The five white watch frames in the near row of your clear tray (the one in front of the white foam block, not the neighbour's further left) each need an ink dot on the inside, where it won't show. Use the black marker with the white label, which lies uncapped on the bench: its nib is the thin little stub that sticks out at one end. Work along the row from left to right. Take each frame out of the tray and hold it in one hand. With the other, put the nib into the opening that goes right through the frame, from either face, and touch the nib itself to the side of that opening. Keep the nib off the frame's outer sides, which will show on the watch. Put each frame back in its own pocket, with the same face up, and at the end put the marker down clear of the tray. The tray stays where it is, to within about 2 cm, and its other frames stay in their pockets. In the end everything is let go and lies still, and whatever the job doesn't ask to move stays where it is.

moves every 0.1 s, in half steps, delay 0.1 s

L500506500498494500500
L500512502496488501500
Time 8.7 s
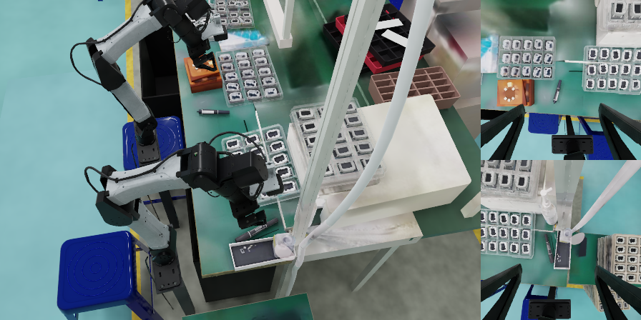C557 R511724360548587512526499403098 L475724493546588513526501404098

L499532506487466498500
L499548508483446497500
L495570507473418495462
L492578510468398494462
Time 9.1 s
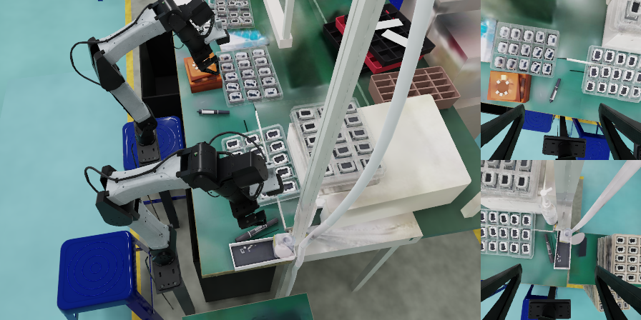C557 R511724360548587512526499403098 L476733494542590515545494411079

L488588512462382493482
L489592516462374493500
L491594516460368493500
L491594516462368491500
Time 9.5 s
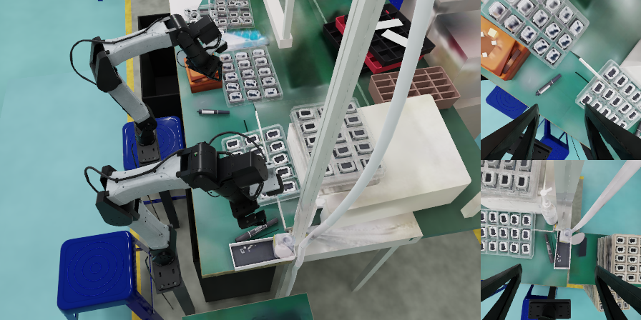C557 R511724360548587512526499403098 L475750496531593520586481452061

L495598515460366493500
L492604514459366495500
L495604515459366495500
L495604515460366495500
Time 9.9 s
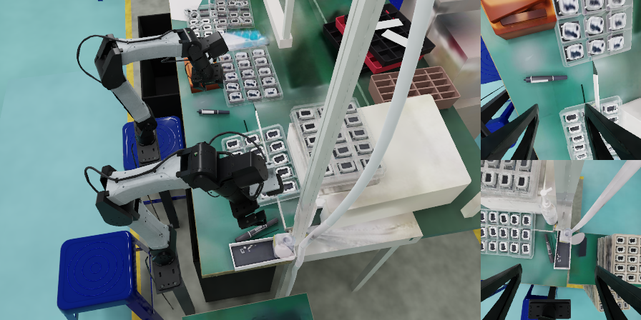C557 R511724360548587512526499403098 L475764497521596518597477508061

L493602516463374497500
L492598510463384499500
L492588503468408502500
L494578501472430505500
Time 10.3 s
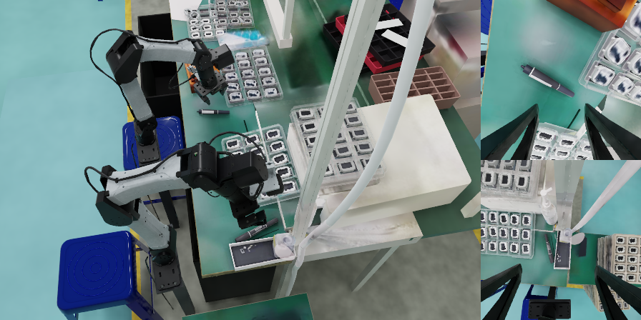C557 R511724360548587512526499403098 L474783501510599510572486568061

L496560499481454507500
L497548496485472509500
L498530498491484506500
L498518500494490503500
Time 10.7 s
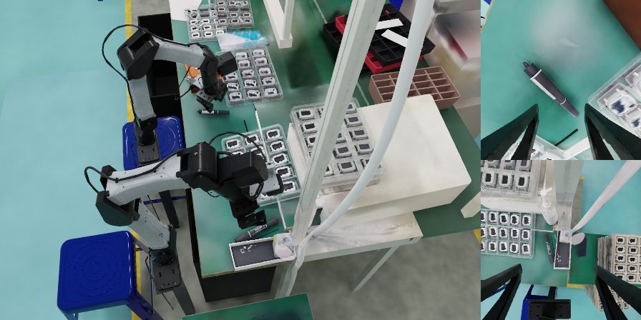C557 R511724360548587512526499403098 L473791501504600504560494580061

L500508500498492498500
L500506502498494498500
L498506500498494500500
L498504500
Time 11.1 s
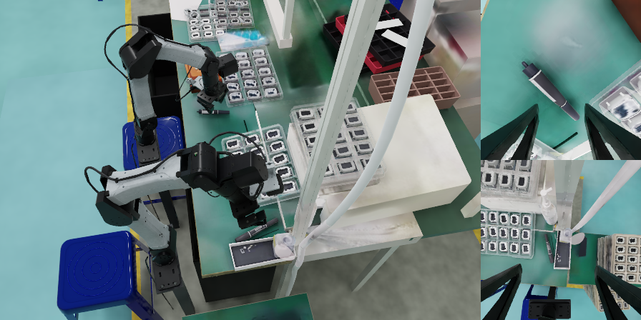C557 R511724360548587512526499403098 L474792501504600504558495581061

L498504500
L498504500
L498504500
L498504500
L498504500
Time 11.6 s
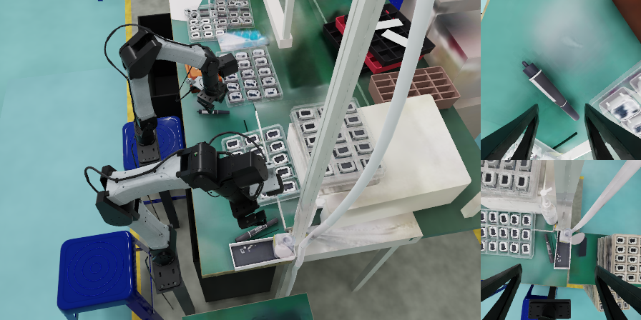C557 R511724360548587512526499403098 L474792501503600504558495582061

L498504500
hold
hold
hold
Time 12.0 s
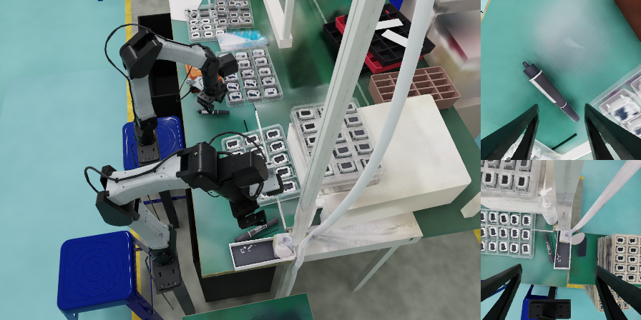C557 R511724360548587512526499403098 L473792501503600503557496582061

L497508496496500501500
L495512495494500503500
L495514495495500505500
L495514495497502505500
L495514497497502505500
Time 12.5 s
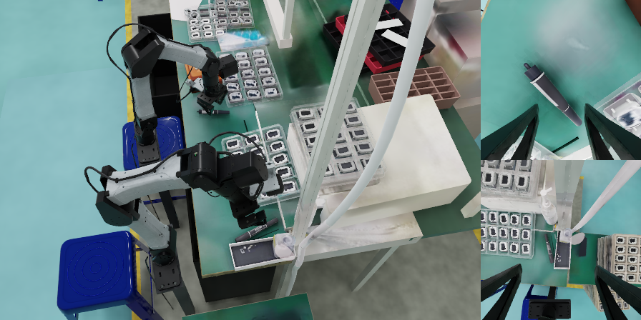C557 R511724360548587512526499403098 L473794500501600501556499583061

L497512496
L497514496497502505500
L500516498
L500514498499502504500
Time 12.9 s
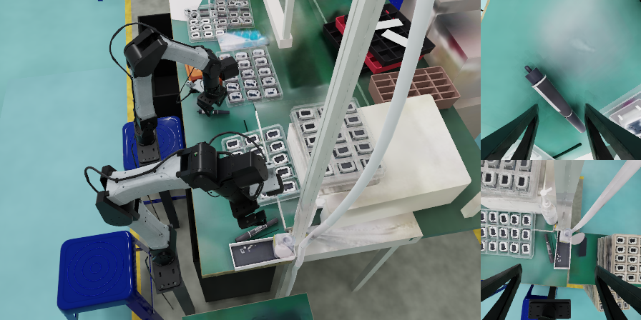C557 R511724360548587512526499403098 L472797500498600499556502583061

L500514498
L500514498499502504500
L500512498
L500514498497502505500
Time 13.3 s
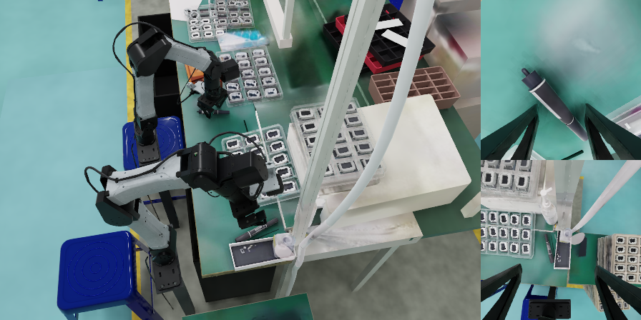C557 R511724360548587512526499403098 L472799500497600498556504583061

L500514498
L500500500500500500500
hold
L500498500
L500496500
L500494500
L502492502
L502492502
L502490502
L502488502
L502486502
L502486502
L504486501502500498460
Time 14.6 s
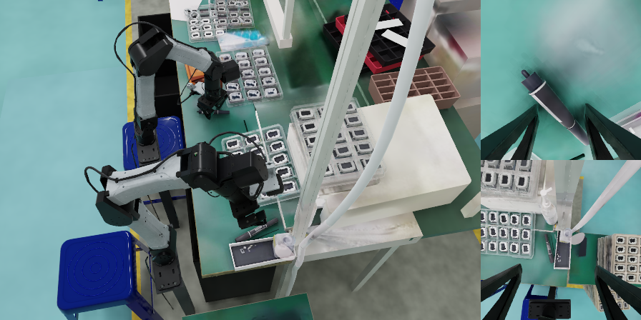C557 R511724360548587512526499403098 L472800499496600497556505583061

L504486501502500498460
L505486503502500498461
L504486501502500498479
L506486501502502498482
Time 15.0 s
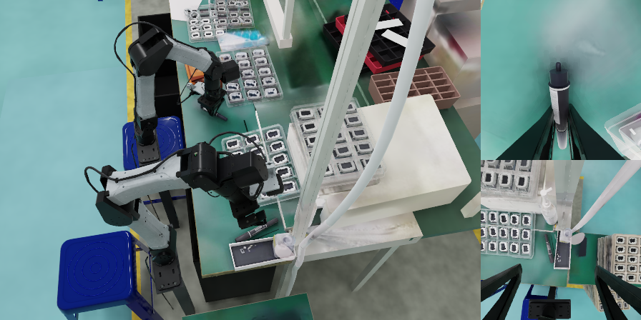C557 R511724360548587512526499403098 L471799499495600497556505583019

L507486503502502498482
L507486503502502498483
L507486503
L506486501
L507486503
L509486504
L509486504
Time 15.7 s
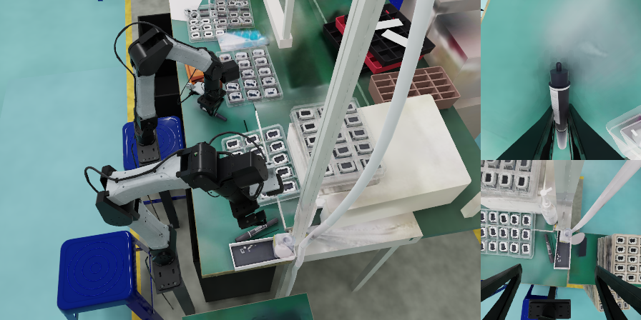C557 R511724360548587512526499403098 L471799499495600497556506583019

L509486504
L509486504
L509486504
L511488506503502493490
L511488504503502495490
L509490504
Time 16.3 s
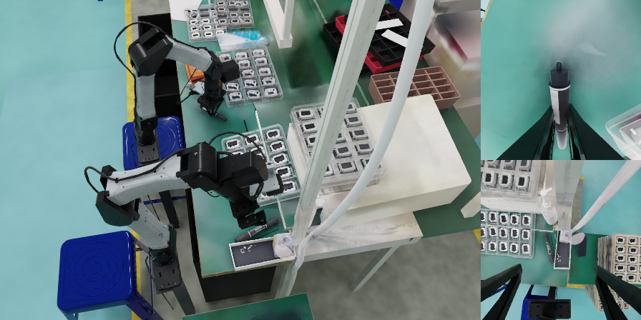C557 R511724360548587512526499403098 L471799499495600497556506583019

L509492504
L507492503
L504494501
L504494501
L504494501
L504494501
L504494501
L504494501
L504494501
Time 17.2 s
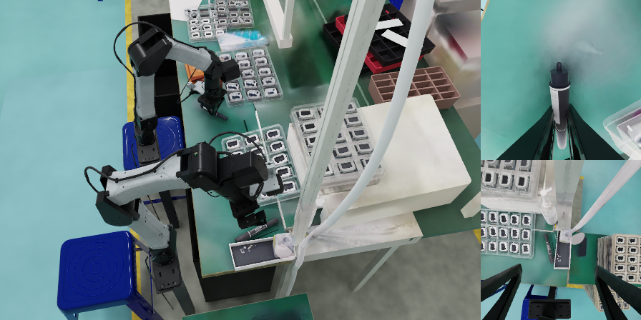C557 R511724360548587512526499403098 L471798499496600497556505583018

L504496501
hold
hold
hold
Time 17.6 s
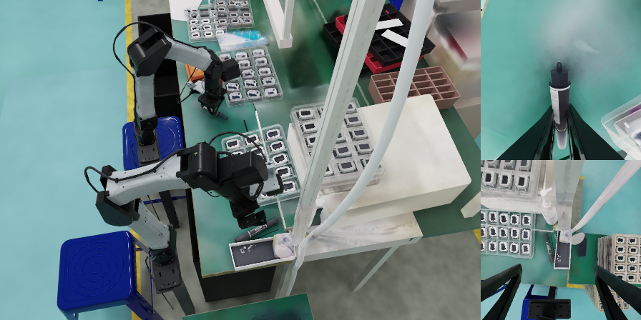C557 R511724360548587512526499403098 L472798500496600498556504583018

hold
L507480503504500491490
L513462506507500484490
R499504508498496500500 L518440511514510477490
R497510517498494500500 L521434513517522472490
R492528546494482503500 L521440515521544472490
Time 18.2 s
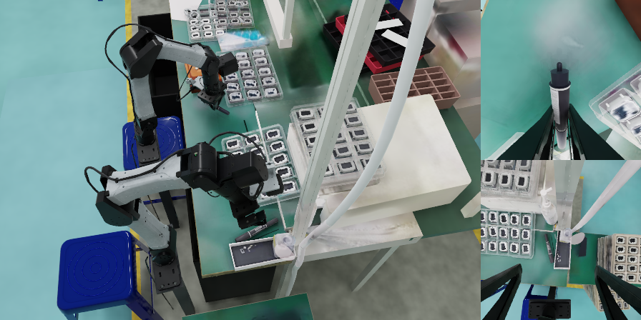C557 R511725361547587512526499404098 L475789501508600504559492580018

R487540574490472502500 L519450517526560473490
R478554604484458503460 L514478520533584482490
R473564621482454503460 L504506520537602493490
R471572631480450504460 L499522516545614504490
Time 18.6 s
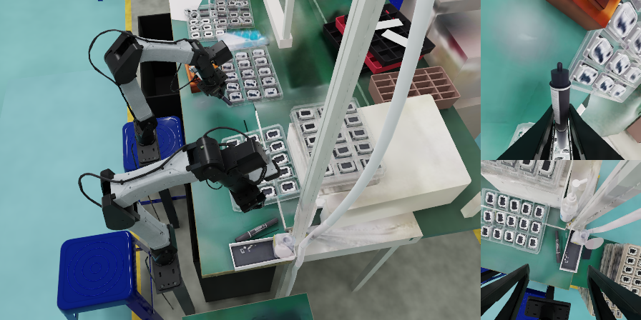C557 R508734379540590518550495414059 L480779505529594516579467552018

R471578633478450504460 L499524516552622507490
R475586634477448506468 L497518517559624510490
R477590634475448507487 L497514519563624511490
R476590636475446507500 L497514517570622514490
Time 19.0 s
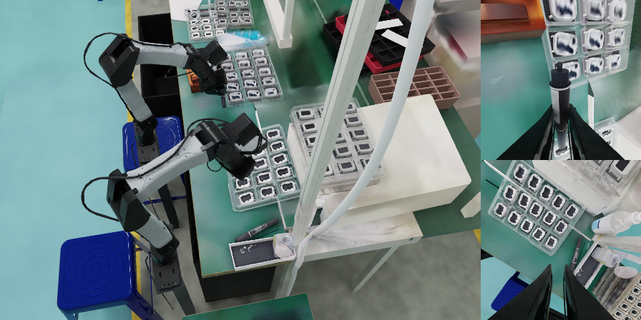C557 R503748403530593520575490435016 L483779509541588522591460489019

R474590639474444505500 L497514517574620517490
R477586640476440504500 L492512514581616520490
R482574648482438501500 L493510516583612522490
R485566653486436499500 L490508514588610527490
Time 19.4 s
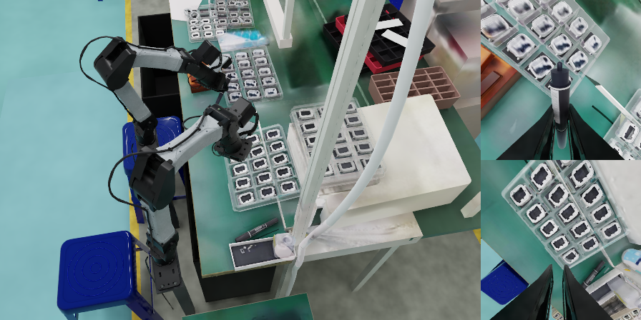C557 R498766426517598513593489464016 L484778513553579530568481429019

R481566656486434501500 L492506514592606528490
R482568646486438502500 L490506510597602531490
R481570633486442502500 L488504510599600533490
R490568601488454500500 L485504509604594538490
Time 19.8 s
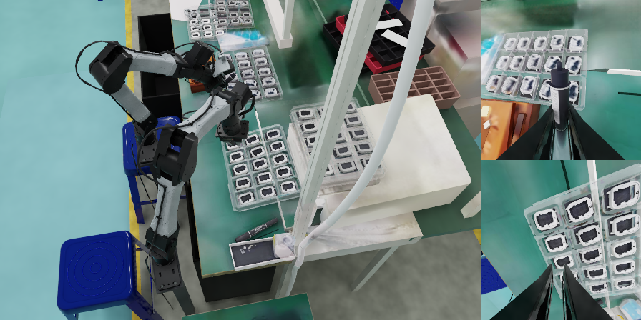C557 R495777447511599509599490492016 L484776516562570536530522407019

R496564580490464500500 L487502508607590540490
R505550548491478497500 L487502504605582542490
R510540531495486495500 L484504503601576543490
R507522519497492494500 L486508499582560536490
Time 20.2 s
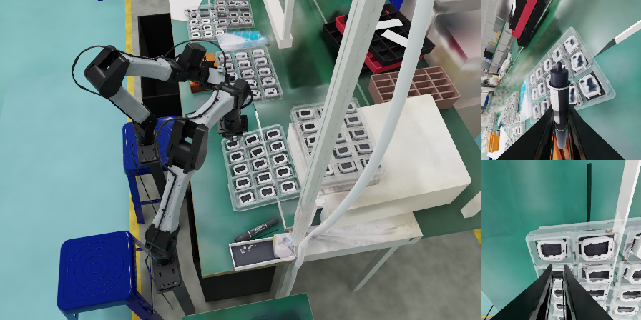C557 R495790458507600502599492509016 L483772519570556544482574435019

R505510517501494494500 L485512497565546531490
R505502517503494495500 L489518494540530521490
R503500516503494495500 L491520494523520514490
R501500514501496496500 L493530493506510509490
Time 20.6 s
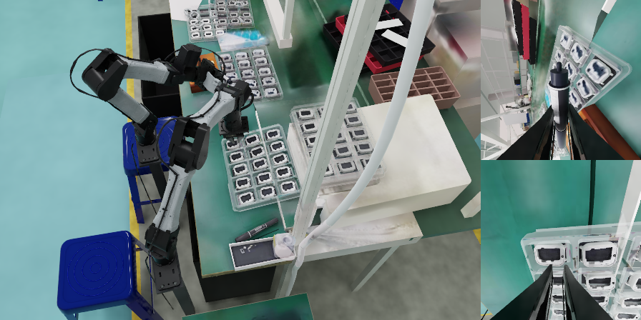C557 R495791458508600502599492510016 L482771520573551545463585463018

R501502514 L493540493493504507490
R501502514 L493544493489500506490
R501500514 L493548493487498506490
R501500514 L491544494487498504490
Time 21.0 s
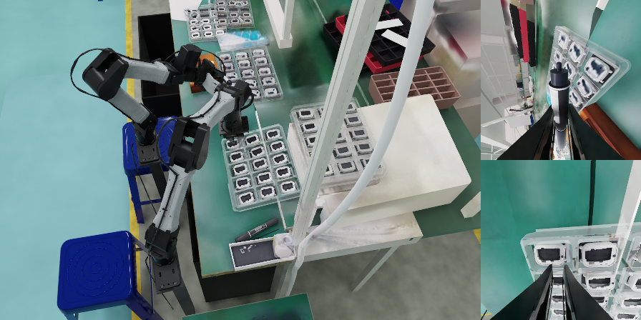C557 R495791458508600502599492510016 L482772520573552545461585465018

R501500514 L491542494487498504490
R501500514 L493538493488498502490
R501500514 L493538493488498502490
R501502514 L493536493488498502490
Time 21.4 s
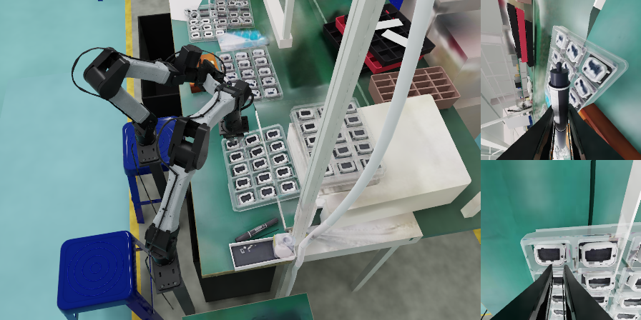C557 R495791458508600502599492510016 L482773520572553544460584464019

R501500514 L491536494488498502490
R500502510 L491534494488498502490
R502502510 L491534494488498502490
R501502508 L492534491489498504490
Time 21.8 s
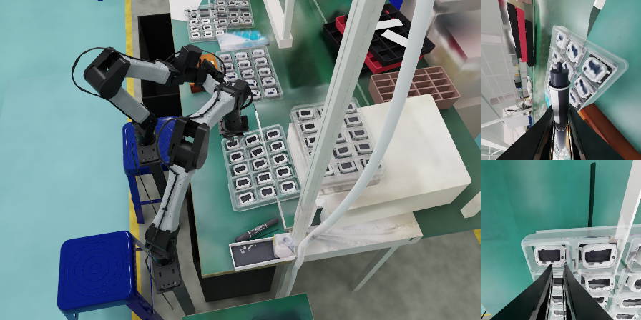C557 R495791459509600502599491510016 L482773520572553544461584463019

R502502510 L492534491489498504490
R502502510 L493534493488498502490
R502502510 L493534493488498502490
R501502508 L493534493488498502490
R502502510 L493534493489498504490
R501502508 L492534491489498504490
R501500508 L493534493489498504490
R501500506 L493534493491498504490
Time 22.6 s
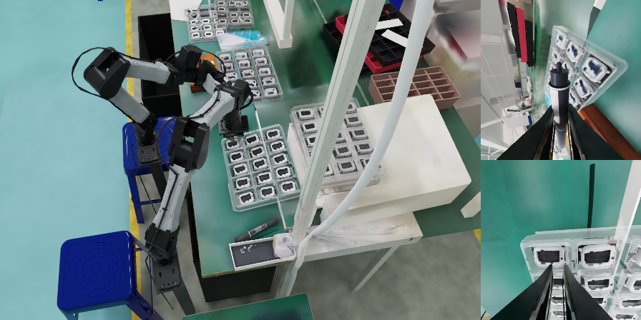C557 R495791459509600503599491510016 L482773520572553544461584463019

R501500506 L493534493491498504490
R499500506 L493534493489498504490
R499500506 L493534493489498504490
R501500506 L493534493491498504490
R501500506 L493534493491498504490
R501500506 L493534493489498504490
R501500506 L493534493489498504490
R501500506 L493534493491498504490
R501500504 L493534493491498504490
R499500504 L493534493489498504490
L493534493489498504490
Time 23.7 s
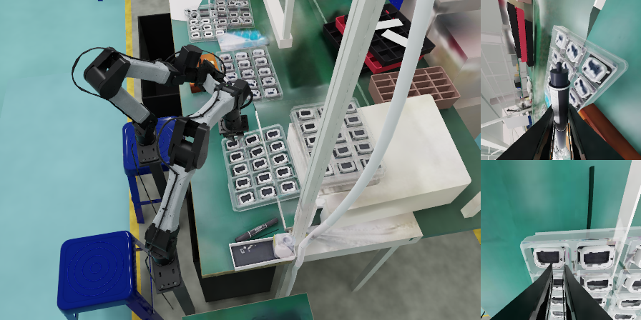C557 R495791460510599503599490511016 L482773520572553544461584463019

L493534493491498504490
L493534493490498502490
L493534493489498504490
R504502501 L492534491489498504490
R507500503502500498500 L493534493489498504490
R509506504501500496500 L493534493491498504490
R511510502 L493534493491498504490
R506510499 L493534493489498504490
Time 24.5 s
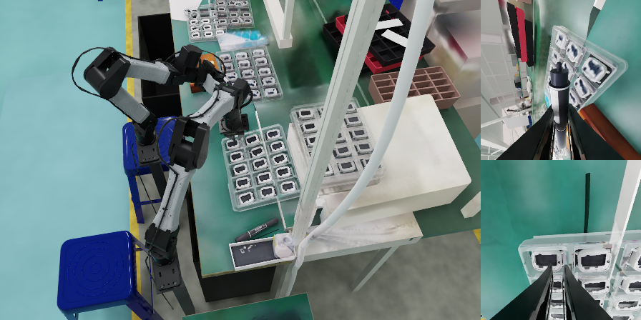C557 R497791461512599504599488511016 L482773520572553544461584463019

R503514495496500499500 L493534493489498504490
R503516493 L493534493491498504490
R501518496496500501500 L493534493491498504490
R499522492494500501500 L493534493489498504490
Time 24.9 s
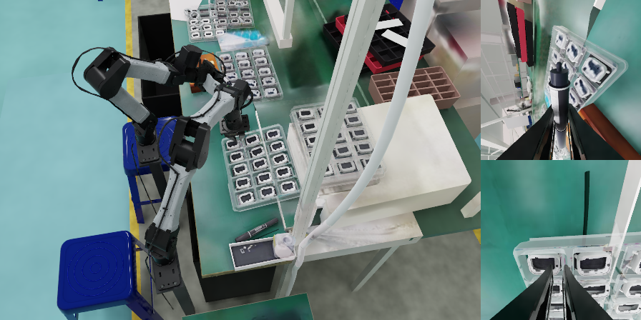C557 R497793461512599504599487511016 L482773520572553544461584463019

R498524490492500503500 L493534493489498504490
R498522490492500503500 L493534493491498504490
R499518492 L493532493490498502490
R499510492 L493534493489498504490
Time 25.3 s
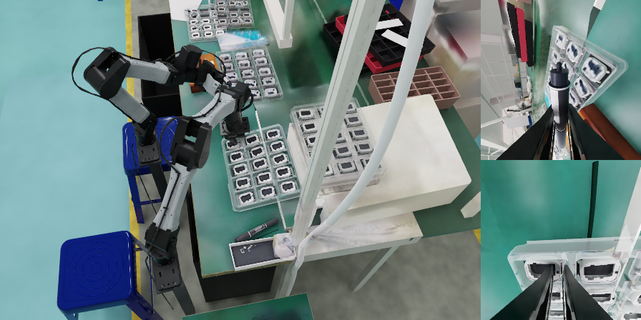C557 R497796461511599501599489512016 L482773520572553544461584463019

R499504494 L493534493489498504490
R499502494 L493532493490498502490
R499502494 L493534493491498504490
R499502494 L493534493489498504490
R499502494 L493534493489498504490
R499502494 L493534493489498504490
R499502494 L493532493491498504490
R499502494 L493532493490498502490
R499502494 L493528493490498502490
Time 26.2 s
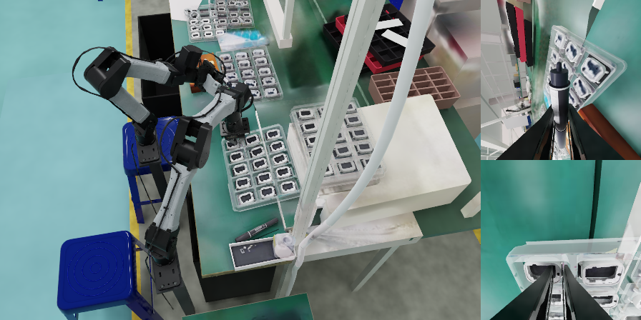C557 R497797461511599501599489512016 L482774520572554544460584462019

R499502494 L493526493492498501490
R499502494 L495522495492498501490
R499502494 L495524495492500501490
R499502496 L495522495494500501490
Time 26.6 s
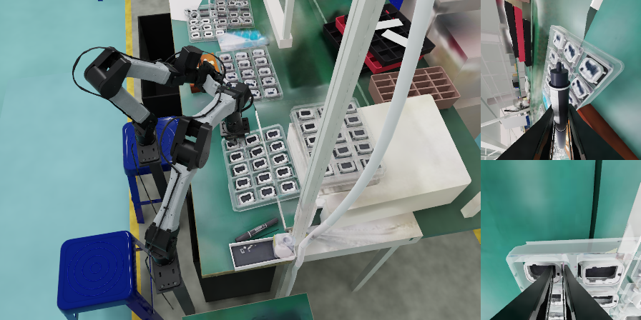C557 R497797461511599501599489512016 L482775520572554544460583462019

R499502496 L495522495494500501490
R499502496 L495520495494498501490
L495520495494498501490
L495520495494500501490
L495520495494500501490
L495520495494500501490
L495520495494500501490
L495520495494500501490
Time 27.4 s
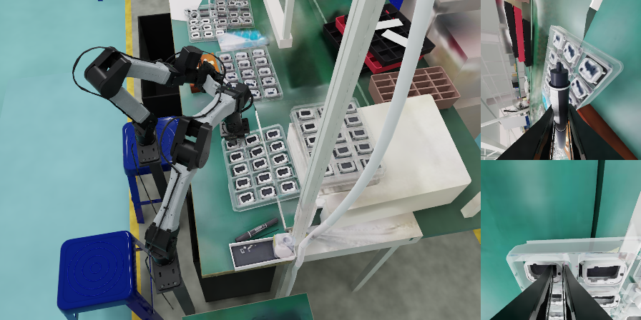C557 R497797460511599500599489512016 L482775519572555543460583461019

L495518497
L498510498
L498504500
hold
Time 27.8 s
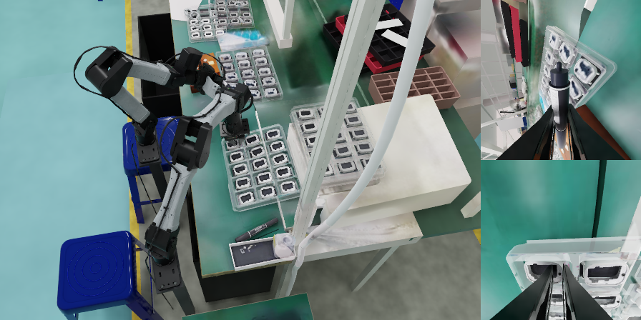C557 R497797460511599500599489512016 L481777519571556542460582460019

hold
hold
hold
R500498502500500500485
R500498502500500500485
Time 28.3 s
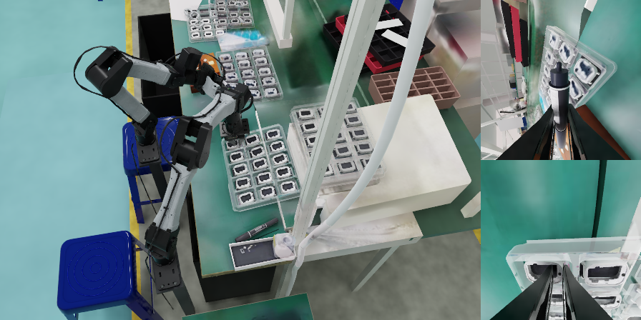C557 R497797460511599500599489512004 L481777519571556542460582459019

hold
hold
hold
R503468508508500497497
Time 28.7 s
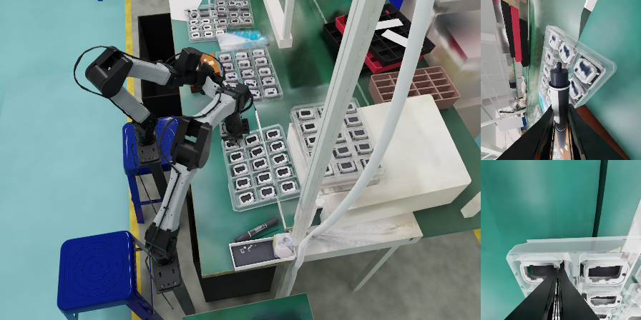C557 R496797460511599499599490512004 L481777519571556542460582459019

R506438513515500493497
R509414517521500490497
R509392519524500488497
R512392522535498500497
R516406521539496513497
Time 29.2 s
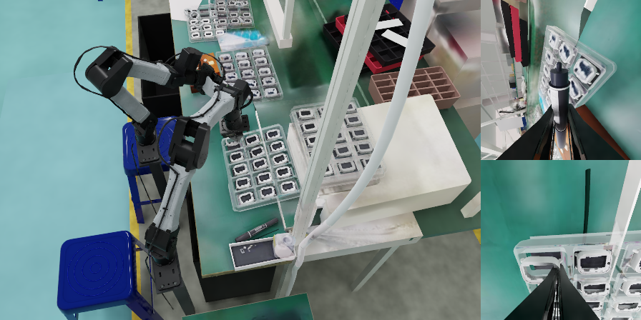C557 R497789461513599506598486511004 L481777519571556542460582459019

R522414531552486527497
R527416538563474535497
R526398542575462535498 L512500486500504500490
R518380542583454532498 L523500469500510500490
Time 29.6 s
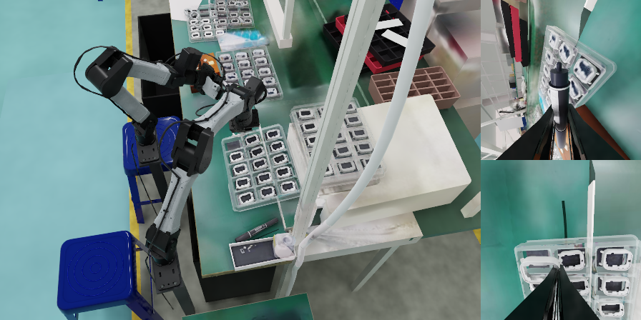C557 R506781465499595532599497514004 L481777519571556542460582459019

R502384534573456523497 L542500442500522500490
R490394526560462516497 L556500417500532502490
R481418520542472509497 L563500389500540502490
R477434518531480505497 L566498370502546500490
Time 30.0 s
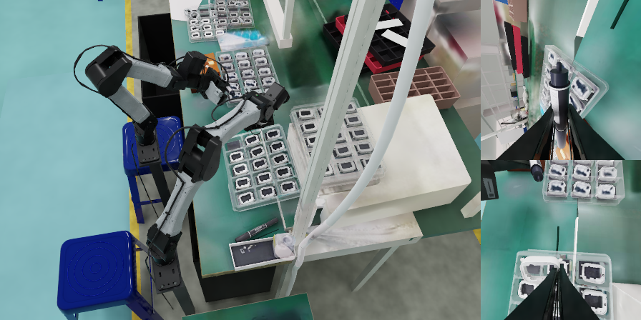C557 R510772468483582555596501528004 L489777507577556530454582465019

R480458516518488501497 L555498378502542500490
R484480511508492499497 L540500395502536500490
R487492508504496497497 L524500433500522502490
R488498510502496498497 L513500459500514502490
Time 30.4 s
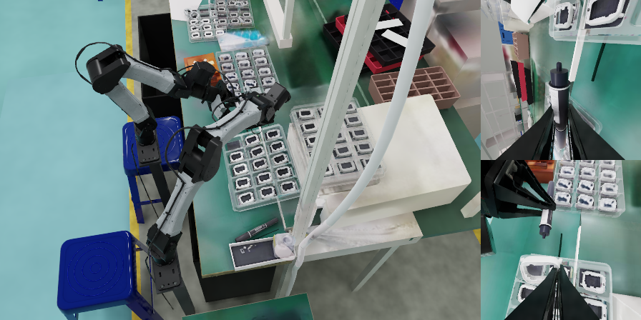C557 R509771469480579558595501532004 L496777490582556513448582476019

R485502509 L505498485500504502490
R487504508500496498497 L502498498
R489502506 L500498502502500500490
R491500506 L502496502
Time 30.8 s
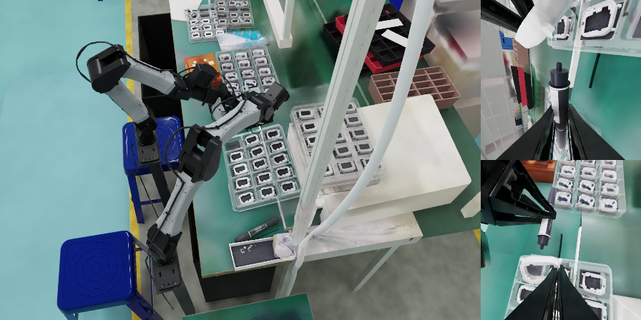C557 R508772470481580557595500532004 L497778489582556512447582477019

R489500506 L502496498
R489500506 L502498498
R489500506 L502496498
R489500506
R489498506
R491498506
R494498503
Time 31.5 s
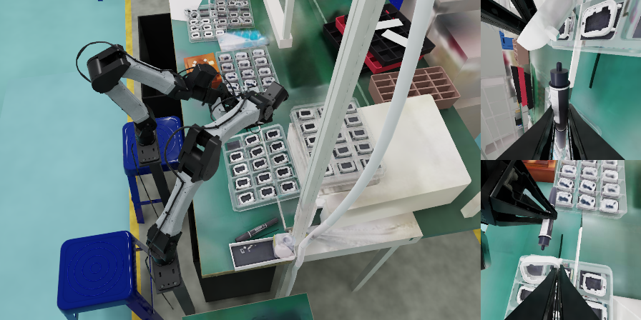C557 R507772470481580557594500533004 L497777489582556512448582477019

R496500503
hold
hold
hold
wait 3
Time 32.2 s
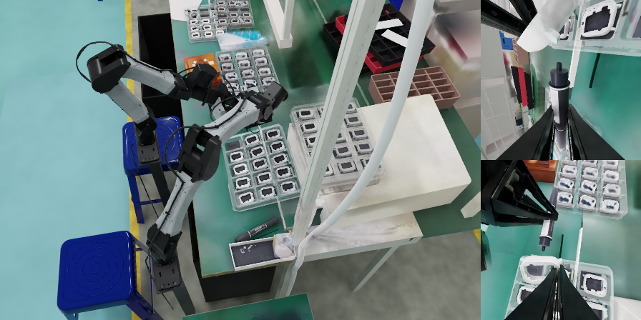C557 R507772470481580557594500533004 L497777489582556512447582477019

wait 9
L504498497496498499490
L505498493492496499490
L506498489489496498490
L507498484489498498490
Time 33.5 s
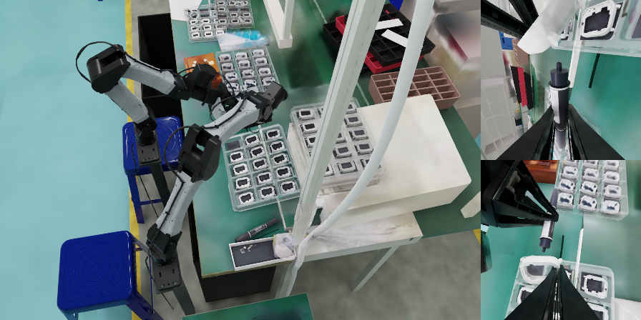C557 R507772470480580557594500533004 L496778488582556512447581476019

L509496482491500497490
L509496482494502499490
L509496482
L509496482498504498490
